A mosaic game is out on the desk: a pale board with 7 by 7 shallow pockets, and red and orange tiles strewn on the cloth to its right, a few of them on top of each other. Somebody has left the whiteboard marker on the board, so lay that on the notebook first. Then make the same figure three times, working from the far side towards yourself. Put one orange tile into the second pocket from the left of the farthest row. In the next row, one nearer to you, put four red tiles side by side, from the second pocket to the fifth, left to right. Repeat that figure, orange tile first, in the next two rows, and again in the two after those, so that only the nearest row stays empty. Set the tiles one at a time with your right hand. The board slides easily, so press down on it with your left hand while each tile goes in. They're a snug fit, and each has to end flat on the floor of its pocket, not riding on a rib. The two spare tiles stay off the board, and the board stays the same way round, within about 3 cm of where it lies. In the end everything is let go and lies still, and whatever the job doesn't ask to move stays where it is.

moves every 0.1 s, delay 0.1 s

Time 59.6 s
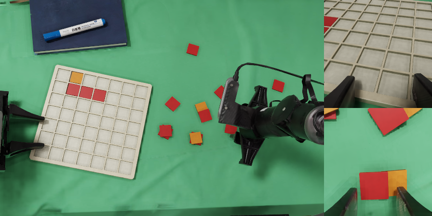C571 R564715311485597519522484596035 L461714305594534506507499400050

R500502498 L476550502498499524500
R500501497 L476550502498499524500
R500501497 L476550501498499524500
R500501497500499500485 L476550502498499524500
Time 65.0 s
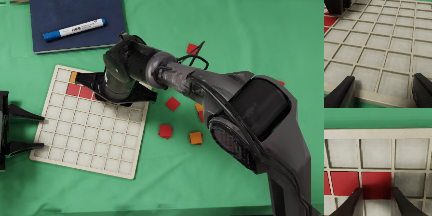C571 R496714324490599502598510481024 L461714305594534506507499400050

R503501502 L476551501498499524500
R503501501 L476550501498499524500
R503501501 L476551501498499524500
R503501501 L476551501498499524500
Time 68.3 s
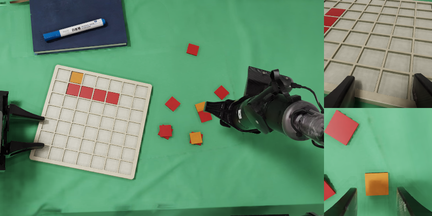C571 R563710315506597522598499479035 L461714305594534506507499400050

L476551501498499524500
L476551501498499524500
L476551501498499524500
L476551501498499524500
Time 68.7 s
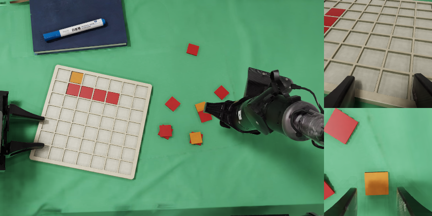C571 R563711315505597522598499479035 L461714305594534506507499400050

R499507499 L476551501498499524500
R499515497 L476550502498499524500
R499515497 L476551501498499524500
R499512499 L476551501498499524500
R499507501 L476550501498499524500
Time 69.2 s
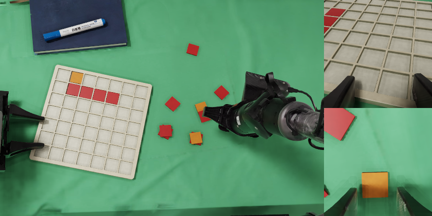C571 R564715314506597522598499480035 L461714305594534506507499400050

R499504501 L476550502498499524500
R499502499 L476550502498499524500
R500502497 L476550501498499524500
R500502497 L476550501498499524500
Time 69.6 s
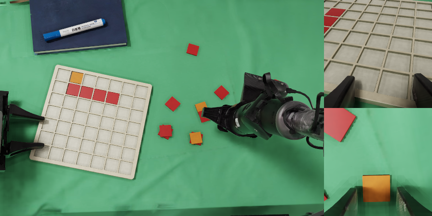C571 R563716314505597522598499480035 L461714305594534506507499400050

R500501497 L476550501498499524500
R500500498500500500484 L476550501498499524500
R500500498500500500484 L476550501498499524500
R500501498500501499492 L476550501498499524500
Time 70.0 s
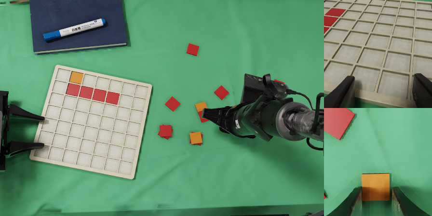C571 R563716314505597523598499480025 L461714305594534506507499400050

L476550501498499524500
L476550501498499524500
L476550501498499524500
R500500498499500500506 L477550501498499524500
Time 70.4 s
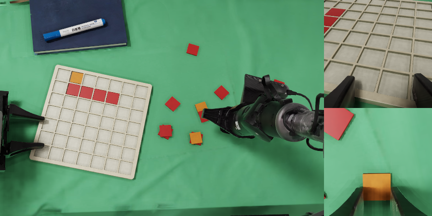C571 R563716314506597523598499479023 L461714305594534506507499400050

L477550501498499524500
L477550501498499524500
L477550501498500524500
L477550501498499524500
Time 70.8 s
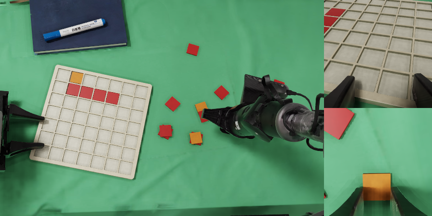C571 R563716314505597523598499480023 L461714305594534506507499400050

L477550502498499524500
L477550501498499524500
L477550501498499524500
R500494500 L477550501498499524500
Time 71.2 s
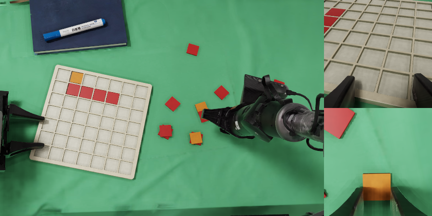C571 R563716313505597523598499480023 L461714305594534506507499400050

R500487500 L476550501498499524500
R486481502500500500490 L477550501498500524500
R471478506 L477550501498499524500
R447479511500500502504 L477550502498499524500
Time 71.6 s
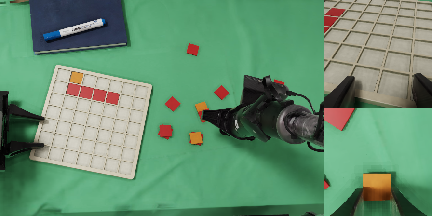C571 R561714312506598520598498480023 L461714305594534506507499400050

R430480512499501504500 L477550501498500524500
R419484512497502506500 L477550501498499524500
R416489509495502506500 L477550502498499524500
R415492509494502507500 L477550501498499524500
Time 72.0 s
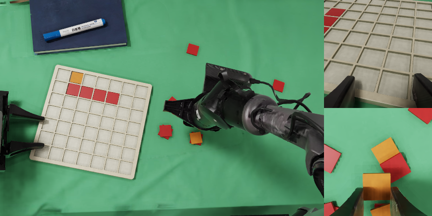C571 R535708314501598517598502483023 L461714305594534506507499400050

R414494508494502507500 L477550501498499524500
R414495509494501507500 L477550501498499524500
R414496508494501507500 L477550501498499524500
R415497508494501506500 L477550501498500524500
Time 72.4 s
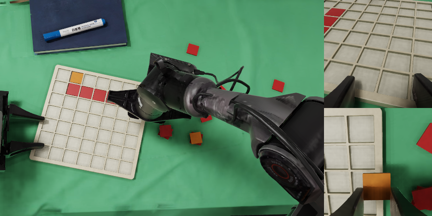C571 R506708316494599510598507483023 L461714305594534506507499400050

R415497508494501506500 L477550501498499524500
R422499507496501505500 L477550502498499524500
R429500507497502504490 L477549501498499524500
R447502505498502503490 L477550501498499524500
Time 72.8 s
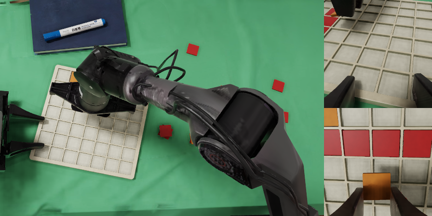C571 R483709317490599504598511483023 L461714305594534506507499400050

R461503505499502501504 L477549501498499524500
R478505506 L477549501498499524500
R487507507501502501490 L477549501498499524500
R496505507 L477549501498499524500
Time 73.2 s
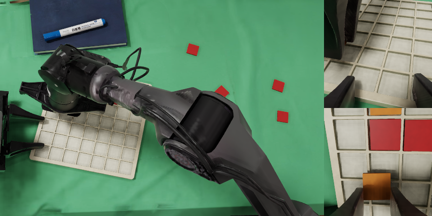C571 R471713317489599502598511482023 L461714305594534506507499400050

R499502508501501501504 L477549501498499524500
R505502509 L477549501498499524500
R509502510501502501490 L477550501498499524500
R512502510502501500490 L477550501498499524500
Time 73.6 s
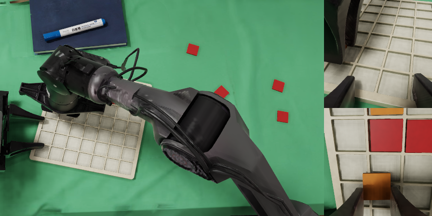C571 R470714317489599501598511482023 L461714305594534506507499400050

R516502512502501499504 L477549501498499524500
R514502513503501496500 L477549501498500524500
R512502515505501494490 L477550501498499524500
R509502513504501495490 L477550501498499524500
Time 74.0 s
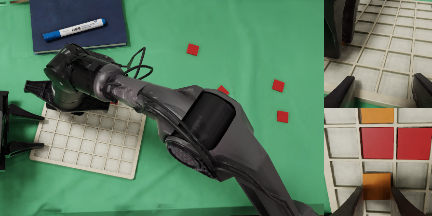C571 R473714319489599502598511482023 L461714305594534506507499400050

R506501511503501496504 L477549501498499524500
R505501509502501498500 L477549501498499524500
R504501508502501498490 L477549501498499524500
R504501508 L477549501498499524500
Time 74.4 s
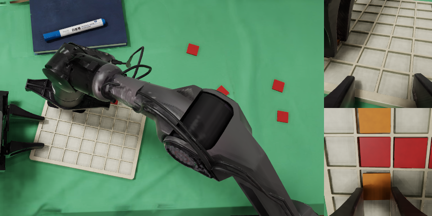C571 R473714320492600504598509482023 L461714305594534506507499400050

R504501508502501498504 L477549501498499524500
R504500506 L477549501498499524500
R503500504501501499490 L477549501498499524500
R503500504 L477549501498499524500
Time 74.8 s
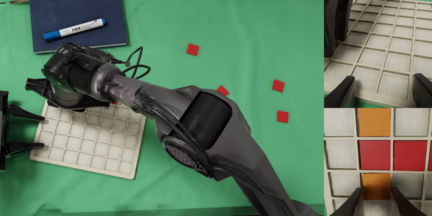C571 R473714321493600505598508482023 L461714305594534506507499400050

R503500504501501500504 L477549501498499524500
R503500503 L477549501498499524500
R503500503500500500490 L477549501498500524500
R503500503500500500514 L477548501498500524500
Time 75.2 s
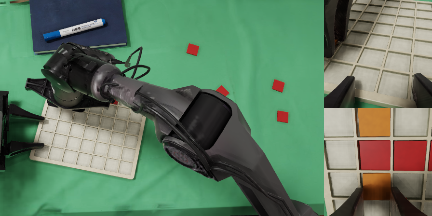C571 R473714321493600505598508482023 L461714305594534506507499400050

R503500503500500500512 L477549501498499524500
R502500502500500500507 L477549501498499524500
R496499496 L477549501498499524500
R494498494 L477549501498500524500
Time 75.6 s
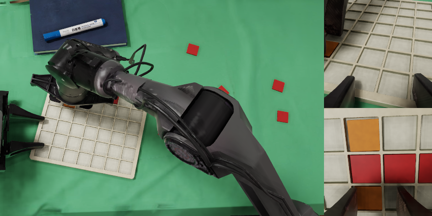C571 R476715323494600506598507480034 L461714305594534507507499400050

R494498495 L477549501498500524500
R494492495 L477549501498499524500
R494486496 L477549501498499524500
R502481500 L477549501498500524500
R510476506501500501500 L477549501498500524500
R530476517502501501500 L477550501498499524500
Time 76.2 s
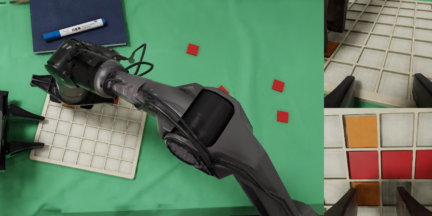C571 R476713323495600506598506481034 L461714305594534507507499400050

R550481525502502499500 L477550501498499524500
R565487532504503497500 L476550501498500524500
R569490537506503497500 L476550501498500524500
R569491538508503497500 L476550501498499524500
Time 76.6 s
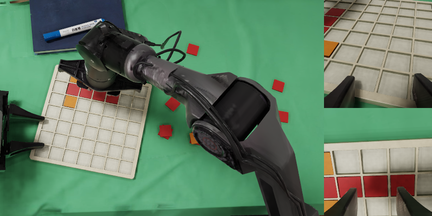C571 R496708332499600507597503477034 L461714305594534507507499400050

R568492538508502496500 L476550501498499524500
R568494538508502496500 L476550501498500524500
R569495538508502496500 L476551501498500524500
R568497537508502496500 L476551501498499524500
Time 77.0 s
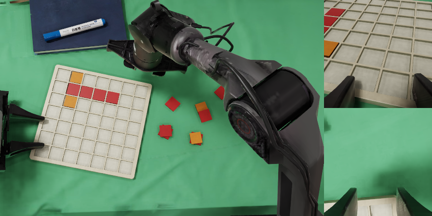C571 R516707343503599513597500474034 L461714305594534507507499400050

R567498537507501497500 L476551501498499524500
R556499532506501497500 L476551501498500524500
R547501528505500498500 L476551501498500524500
R527505518504499499500 L476551501498499524500
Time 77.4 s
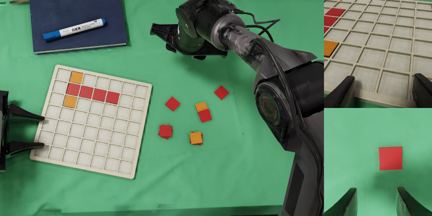C571 R538708354508598518596498471034 L461714305594534507507499400050

R511511510503498500500 L476551501498499524500
R500510504 L476551501498500524500
R498507501 L476551501498500524500
R498502502 L476552501498499524500
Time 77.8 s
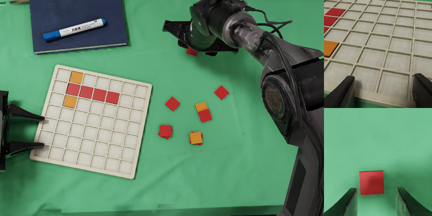C571 R543711357508598520596498471034 L461714305594534507507499400050

R498500502 L476552501498499524500
R498500502 L476552501498500524500
R498500502 L476552501498500524500
R498500502 L476552501498499524500
L476551501498499524500
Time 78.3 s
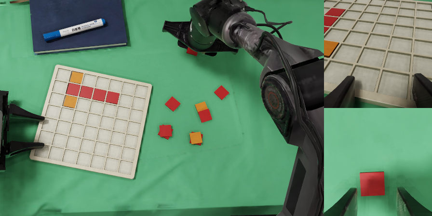C571 R543711357508597521596498472034 L461714305594534507507499400050

L476551501498500524500
L476551501498500524500
R497508499 L476551501498500524500
R494515498500499500500 L476551501498499524500
R495517498 L476550501498499524500
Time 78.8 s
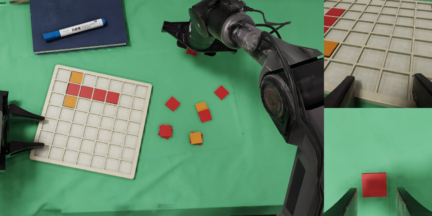C571 R542712358508597522596498473034 L461714305594534507507499400050

R497515498 L476550501498500524500
R500509497 L476550501498500524500
R502505496 L476550501498499524500
R502503496 L476550501498499524500
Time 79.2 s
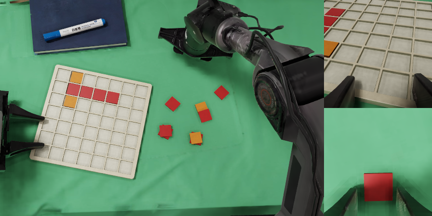C571 R541716357508597522597498474034 L461714305594534507507499400050

R502502495 L477550501498500524500
R502502495499501500485 L477550501498500524500
R502502495498501500485 L476550501498499524500
R503502495498501500493 L476550501498499524500
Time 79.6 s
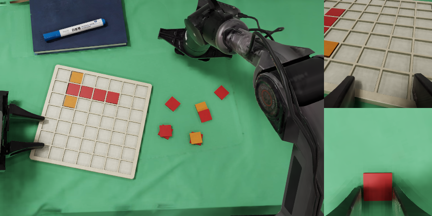C571 R541716357507597523597499474024 L461714305594534507507499400050

R503502495 L476550501498500524500
R503502495 L477550501498500524500
R503502495 L477550501498499524500
R503502495498502500506 L476550501498499524500
R503502496 L477550501498500524500
R502502497 L477550501498500524500
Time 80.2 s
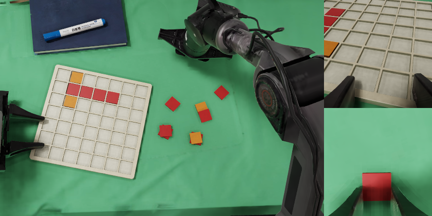C571 R541716356507597523597499474024 L461714305594534507507499400050

R501501497 L477550501498499524500
R501501498 L477550501498499524500
R501501498 L477550501498500524500
R501501499 L477550501498500524500
L477550501498499524500
L477550501498499524500
L477549501498500524500
L477549501498500524500
L477550501498499524500
R500494499 L477550501498499524500
R500487500 L477549501498500524500
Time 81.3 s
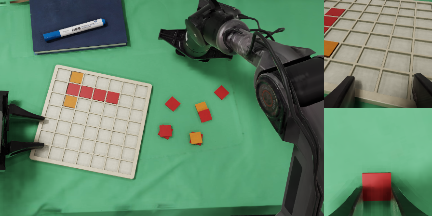C571 R541716356507597522596499473024 L461714305594534507507499400050

R489481494500499500490 L477549501498500524500
R476476491 L477549501498499524500
R454473483502498503504 L477549501498499524500
R437474476501497505500 L477549501498500524500
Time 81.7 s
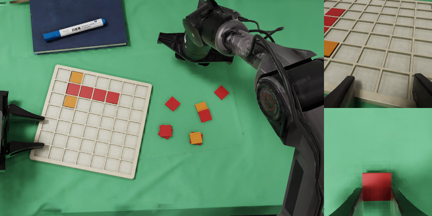C571 R539714351509598517596496473024 L461714305594534507507499400050

R427477469500497507500 L477549501498500524500
R423480467499497508500 L477549501498499524500
R422481468499497509500 L477549501498499524500
R421482469499497510500 L477549501498500524500
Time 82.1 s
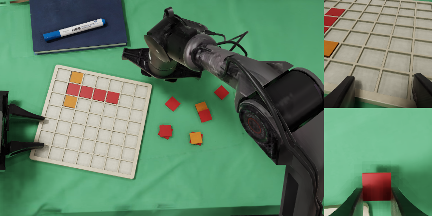C571 R519710338505599512597498476024 L461714305594534507507499400050

R420485468498498511500 L477549501498500524500
R420489467497498510500 L477549501498499524500
R420491466497498510500 L477549501498499524500
R420492466498497509500 L477549501498500524500
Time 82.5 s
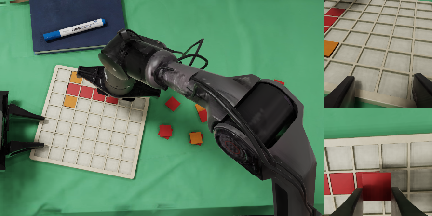C571 R496708324497600506598505478024 L461714305594534507507499400050

R427494469499498508500 L477549501498500524500
R433496473500498507500 L477549501498499524500
R450501484501499506500 L477549501498499524500
R463506492502500505500 L477549501498500524500
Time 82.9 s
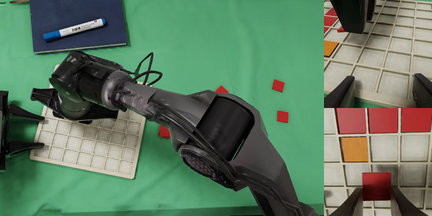C571 R474710311492600501598509481024 L461714305594534507507499400050

R475507501502500504500 L477549501498500524500
R480505507503500504500 L477549501498499524500
R485501510504500505500 L477549501498499524500
R490502509503500505500 L477549501498500524500
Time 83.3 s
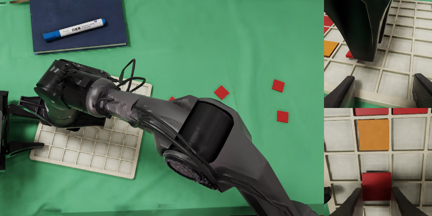C571 R471714310492600500598508480024 L461714305594534507507499400050

R495500509503499505500 L477549501498500524500
R499501509503499504500 L477549501498499524500
R503501510504499503500 L477549501498499524500
R506501510504499501500 L477549501498500524500
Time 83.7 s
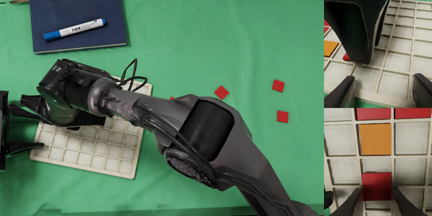C571 R471714311490599501597510479024 L461714305594534507507499400050

R506501512505499498500 L477549501498500524500
R505501515506499496500 L477549501498499524500
R504501514505499496500 L477549501498499524500
R504501512504499497500 L477549501498500524500
